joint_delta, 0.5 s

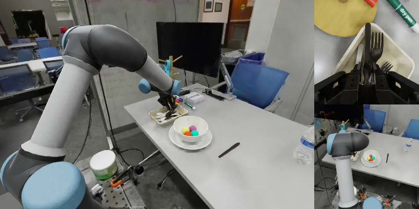R joints -153 -46 85 -139 -105 -9, 630 398 42, 27 -15 -95, 53 -80 27, 18. Camera 94 -324 575, 45 75 -49, 84 -54 -5

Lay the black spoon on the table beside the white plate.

R499500500500501499498
